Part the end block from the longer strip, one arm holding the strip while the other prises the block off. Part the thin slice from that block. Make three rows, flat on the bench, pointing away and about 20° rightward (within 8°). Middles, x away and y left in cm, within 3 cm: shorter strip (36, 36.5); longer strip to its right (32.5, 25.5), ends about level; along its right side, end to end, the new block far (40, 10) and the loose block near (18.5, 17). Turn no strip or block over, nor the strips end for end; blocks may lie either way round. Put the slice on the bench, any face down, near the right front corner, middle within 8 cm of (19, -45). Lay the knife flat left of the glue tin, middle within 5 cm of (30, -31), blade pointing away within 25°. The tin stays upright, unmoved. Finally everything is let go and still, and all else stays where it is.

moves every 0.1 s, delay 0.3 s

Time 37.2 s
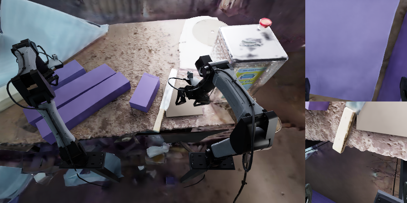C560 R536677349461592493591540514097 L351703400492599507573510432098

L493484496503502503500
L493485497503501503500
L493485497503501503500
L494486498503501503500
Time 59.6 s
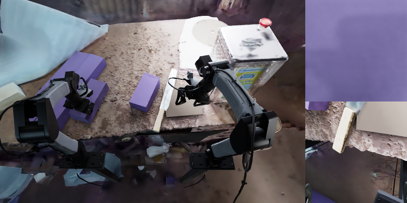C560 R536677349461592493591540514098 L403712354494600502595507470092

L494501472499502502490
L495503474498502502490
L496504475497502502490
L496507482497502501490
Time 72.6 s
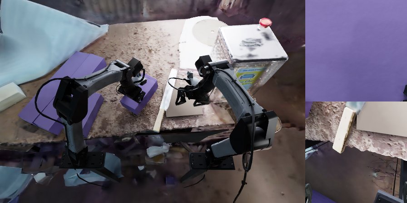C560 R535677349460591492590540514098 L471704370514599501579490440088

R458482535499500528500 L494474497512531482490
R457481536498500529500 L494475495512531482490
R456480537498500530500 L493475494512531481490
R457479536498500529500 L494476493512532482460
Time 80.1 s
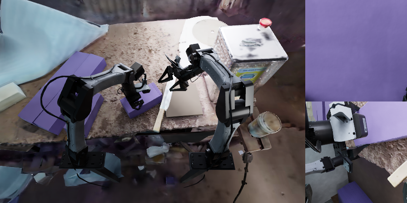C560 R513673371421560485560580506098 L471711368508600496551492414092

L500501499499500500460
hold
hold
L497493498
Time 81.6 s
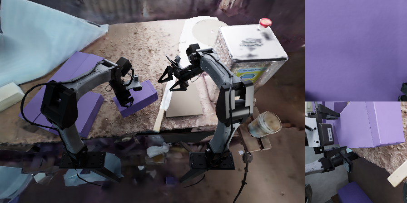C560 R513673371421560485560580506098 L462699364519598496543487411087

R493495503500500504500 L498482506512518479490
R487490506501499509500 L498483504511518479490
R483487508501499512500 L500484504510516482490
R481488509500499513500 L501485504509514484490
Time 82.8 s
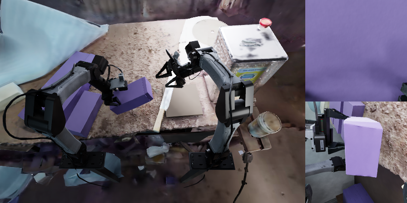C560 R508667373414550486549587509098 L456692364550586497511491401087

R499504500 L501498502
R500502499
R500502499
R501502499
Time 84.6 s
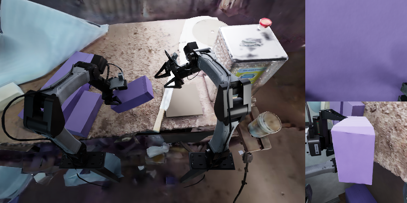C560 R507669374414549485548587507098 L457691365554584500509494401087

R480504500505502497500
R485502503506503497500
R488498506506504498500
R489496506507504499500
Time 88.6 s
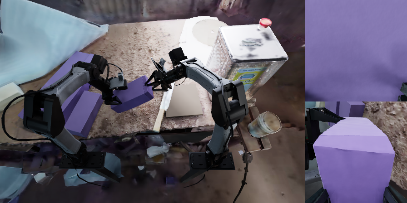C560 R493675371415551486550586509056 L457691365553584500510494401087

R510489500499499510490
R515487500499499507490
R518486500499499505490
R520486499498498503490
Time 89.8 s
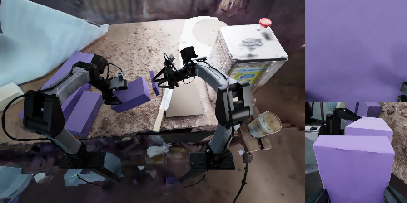C560 R501669372408536485535593509056 L457691365554584500510494401087

R500503501
R499504501
R499504502
R500502502
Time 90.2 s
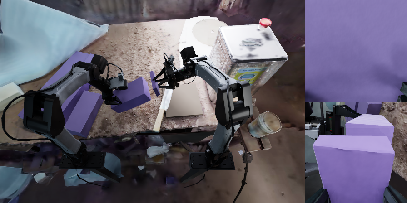C560 R501669371408536484535593509056 L457691365554584500510494401087

hold
hold
hold
hold
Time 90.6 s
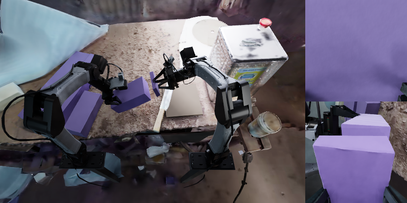C560 R501670372408536484535593507056 L457691365554584500510494401087

hold
R504503497502499496490 L496499506498496502490
R509505495505497492490 L492499512497491504490
R518512491509495484490 L485498525494483507490
R527520488512493477490 L479497536492475510490
R537528483514491469490 L473497543489469513490
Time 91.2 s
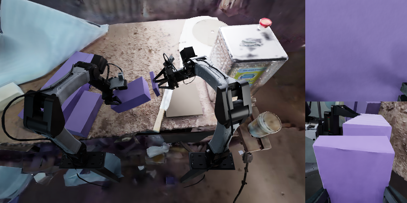C560 R502669371409537483536593509056 L457691365553585500511493401087

R543532479516489464490 L470498544488465514490
R547532476517487461490 L467499543486463515490
R550528475519486459490 L466500542485462516490
R552523476521486459490 L465500542485461516490
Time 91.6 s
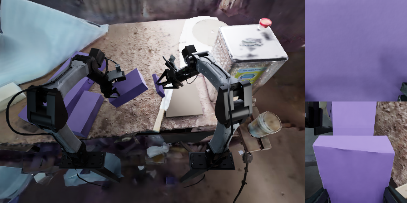C560 R507672370418554484550583523056 L452689376546589505533488406087

R553523475521486458490 L465501540484461517490
R554526474519485458490 L465504534484461516490
R556527477519485458490 L466508528484462516490
R560526480516477467490 L469518517486470514490
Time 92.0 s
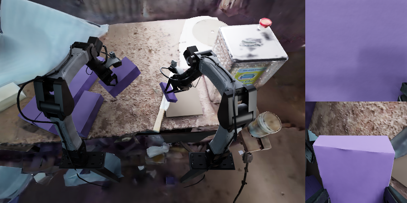C560 R519679365443582489571555544056 L443688391532594508565484426087

R563524482513469476490 L471525511489478511490
R564521485511462483490 L476535502492486508490
R565519483509459486490 L479541500496492506490
R563516482508455487490 L480541499498496504490
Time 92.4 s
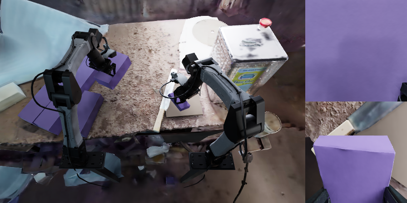C560 R532685358474596497573522564056 L435690401519598505587486453087

R560515481507453488490 L480534502502498503490
R559515480506452488490 L478518508505499503490
R559516479505451488490 L475508509506500503490
R552517481505453489490 L475500508506501503490
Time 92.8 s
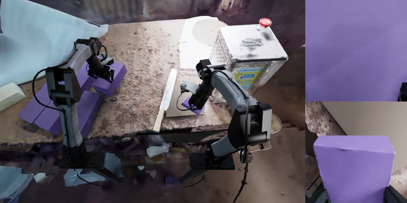C560 R550690354485599498548509587056 L430703397515599496591485462087

R545517484505454489490 L476499505506501503490
R536521487503463491490 L483500503505501503490
R531524489502472492490 L489501504505501503490
R523531491501483493490 L493499504504501503490
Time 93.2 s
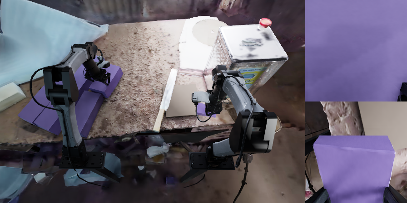C560 R566695350492600500509501600056 L423709398515599498592485464087

R516537493500490494490 L494498504503501503490
R510537496500494495490 L494496504503501503490
R508535498500497496490 L494496504503501503490
R508528498500499496490 L494496504503501503490
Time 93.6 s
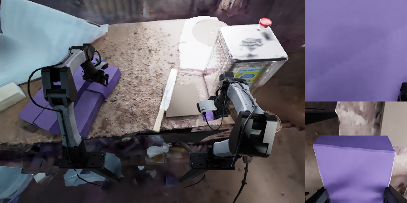C560 R573702348496600502483498599056 L421710398515599499592486463087

R508523498500500496490 L494496504503501503490
R507519497499501496490 L494496503502500502490
R506519494498501496490 L495496503
R506515491497501496490 L496496502
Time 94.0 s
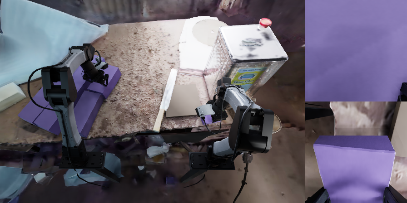C560 R574711348496600503479497598056 L421710398515599499592486463087

R505510490497501496490 L498497502
R505507490497501496490 L499497502
R505506489496501496490 L502497501
R505506488496501496490 L503497501
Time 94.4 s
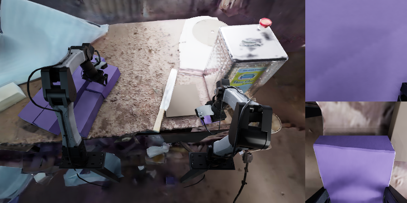C560 R574715350497600504479495598056 L420710398513599500592488463087

R505506488496501496490 L503497501
R504505489496501497490 L503498501
R503503492498501498490 L502498501
R502501496 L503498501
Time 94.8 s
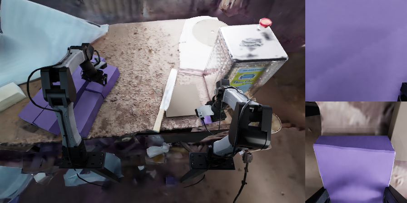C560 R574715349498600504479496598056 L419710399512599501592489463087

R501500497 L502498501
L502499500
L502500499
L502501498
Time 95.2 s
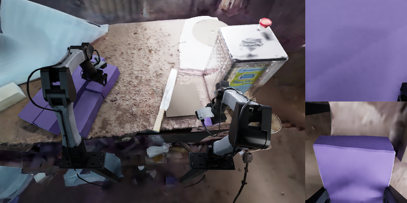C560 R575717347500600502479498598056 L419709399512599501592489463087

L502501498
R499499499500500500527 L501501498500500500514
R499499499500500500527 L501501498500500500512
R500499499500500500523 L500501498500500500511
L500502498
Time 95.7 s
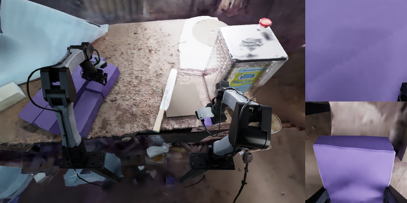C560 R575717347500600502479498598057 L419709399513599502592489463087

L500503498
L500504498
R499494499 L500498499
R499488500 L500490500
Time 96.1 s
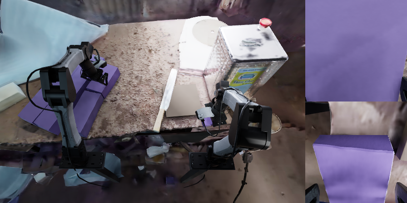C560 R575716347500600502479498598081 L419708399513599502592489462097

R500481501 L500484500
R501477504 L500478501
R501472506 L499471500
R500470504 L498468497
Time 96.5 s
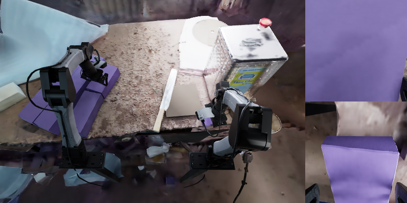C560 R575715346500600501479499598081 L419708399513599501592489463097

R495463502500504500500 L491473481498499497500
R491458500499508501500 L484480466496497494500
R480450498499519501500 L477489453494496491500
R469445494499527501500 L472495448493496490500
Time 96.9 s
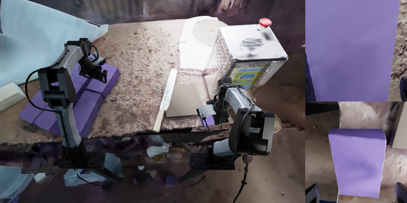C560 R575708347500600502480498598081 L419701399513599503592489462097

R464446491498531501500 L476498450494497489500
R467449489497534501500 L480499453495499489500
R476461490496530501500 L487498464496500491500
R482472491497525501500 L491498473497501492500
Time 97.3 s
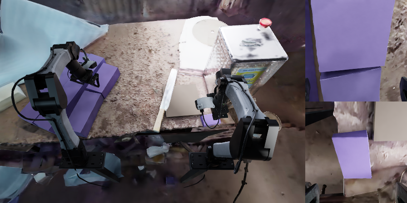C560 R569692348501600504495496600081 L412697385520598500593480470097

R490484493497517501500 L497499485498502494500
R494492497498510501500 L500501490498502496500
R496494501500505501500 L502501494498502497500
R496495505 L502501495498502498500
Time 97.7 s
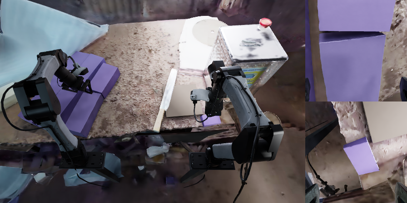C560 R562681345501600502520498598081 L406696374528596498592473473097

R496495506 L501500495
R496495507 L501500495
R496496506 L501501496
R496498504 L500501497
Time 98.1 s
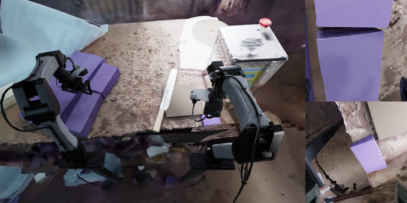C560 R562680344502600499527500596081 L406696374529596497592471472097

R497500502 L500501498
R498501502
R499501502
hold
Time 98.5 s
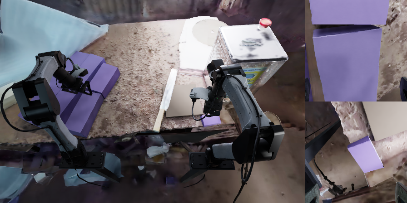C560 R561679345502600501527498596081 L407696373530595496591470471097

hold
hold
L500510501
L500519501
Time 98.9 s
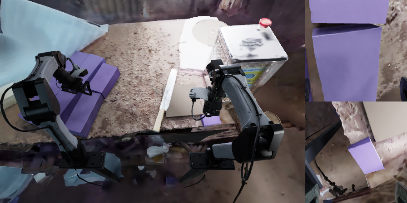C560 R561679345501600501527499596081 L407696372531595496591470472097

L500528503
L500532507
L503527509
L507522509
L511513508
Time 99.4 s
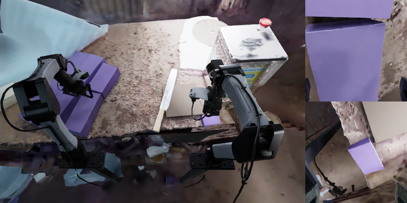C560 R561679345501600501527499596081 L407700370531595494591468472097

L514508506
L516505505
L516503504
L511500504
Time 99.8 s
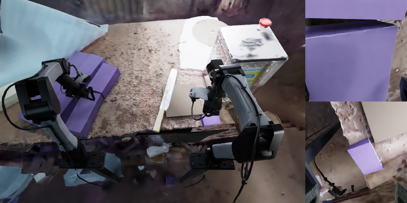C560 R561679345501600501527498596081 L409706370531595494591469472097

L507497505503499500500
L499492507504499500500
L494489508503499500500
L493478508503499501500
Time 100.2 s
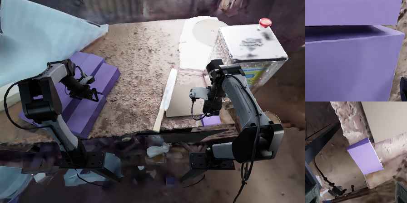C560 R561679345501600501527498596081 L412708370531595492591468472097

L494467509503499501500
L496458506505500502500
L499452501505500504500
L503444494510499510500
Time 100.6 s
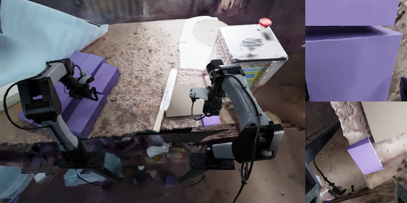C560 R561679345501600501527498596081 L412705371531595493591468473097

L507438491514497516500
L508440489515496519500
L507444491515494520500
L499460496512493517500
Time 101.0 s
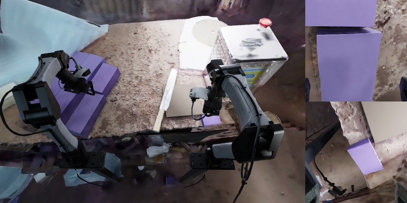C560 R561679345501600501527498596081 L411692371528596501592474471097

L495471499509493514500
L493484503506494510500
L493489506504495507500
L493492507504496506500
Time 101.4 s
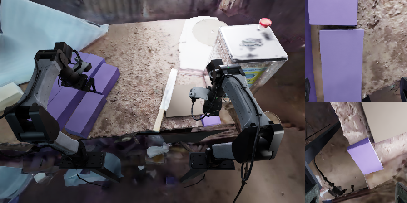C560 R561679345501600501527498596081 L416675367513598515595492469097

L495491508505497505500
L496492508505498504500
L497492508505498504500
L497492508505499503500
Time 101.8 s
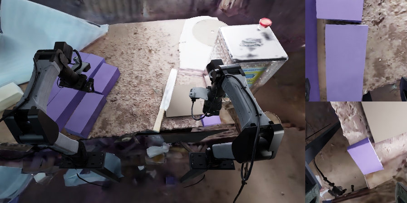C560 R561679345501600501526498596081 L415674366509599515596496472097

L498494507504499502500
L498496505503499501500
L500498503
L500499502
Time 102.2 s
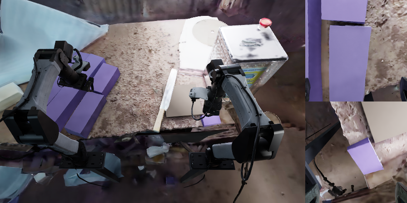C560 R561679345501600501526498596081 L415673367506598517596499473097

hold
hold
hold
hold
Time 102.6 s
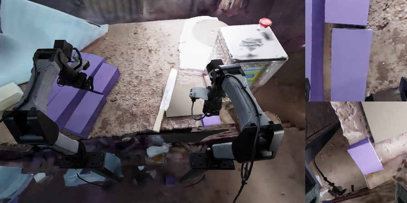C560 R561679345501600501526498596081 L414672368505598519597500474097

hold
hold
hold
hold
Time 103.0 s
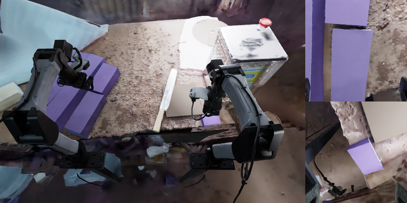C560 R561679345501600501526498596081 L414672368505598519597500474097

hold
hold
hold
hold
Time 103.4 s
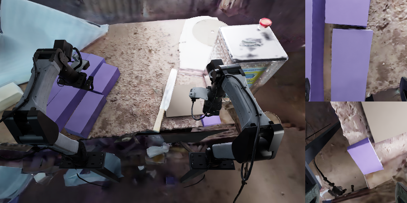C560 R561679345501600501526498596081 L414672368505598519597500474097

hold
hold
hold
hold
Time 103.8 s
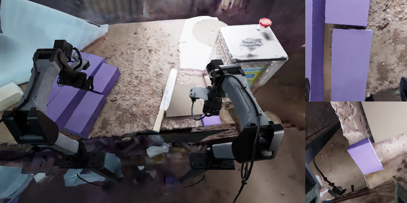C560 R561679345501600501526498596081 L414672368505598519597500474097

done
